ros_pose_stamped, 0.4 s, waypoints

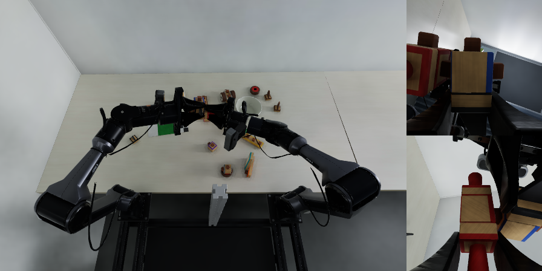R 247 8 338, 36 93 -5, 16 -1 99, 31. L 220 35 388, 32 -92 -22, 31 -12 94, 31. Camera -170 16 934, 48 1 -88, 2 -100 0
right_pose: {position: {x: 0.2469, y: 0.0078, z: 0.3383}, orientation: {x: 0.189, y: 0.699, z: 0.686, w: 0.072}}
right_gripper: {position: 0.0307}
left_pose: {position: {x: 0.2204, y: 0.0354, z: 0.3876}, orientation: {x: 0.748, y: 0.229, z: 0.023, w: 0.622}}
left_gripper: {position: 0.0306}

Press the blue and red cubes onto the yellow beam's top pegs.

right_pose: {position: {x: 0.2481, y: 0.0065, z: 0.3460}, orientation: {x: 0.191, y: 0.691, z: 0.693, w: 0.074}}
right_gripper: {position: 0.0000}
left_pose: {position: {x: 0.2155, y: 0.0370, z: 0.3789}, orientation: {x: 0.729, y: 0.220, z: 0.052, w: 0.646}}
left_gripper: {position: 0.0000}
